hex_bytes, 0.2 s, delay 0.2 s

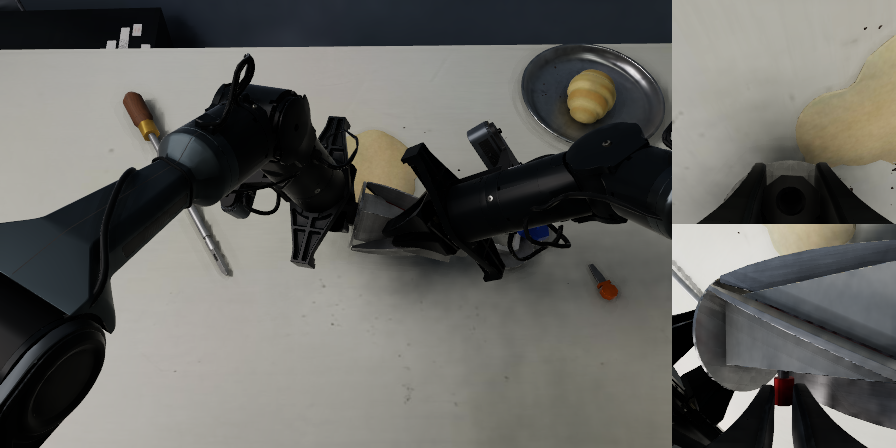R 69 536 295, -71 69 13, 57 68 -46, 9. L 6 571 338, 31 94 16, 24 -24 94, 26. Camera 640, 0 87 49, 100 0 0

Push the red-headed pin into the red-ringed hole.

82F7FA8017F47EA82DFFF7F77E97FE8277F9813FF9
